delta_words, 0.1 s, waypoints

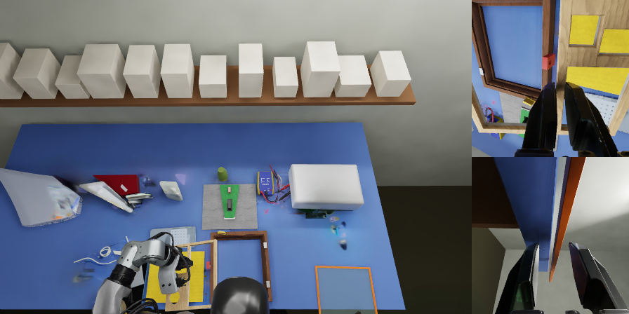R 377 1091 4, 52 0 85, -1 -100 1, 27. L -153 956 136, 36 93 -7, -93 36 -6, 8. Camera 1095, -1 89 46, 100 1 0

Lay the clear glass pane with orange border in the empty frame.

R left 4 down 2 away 1 tipleft 1 close 27 L right 0 ccw 1 close 8
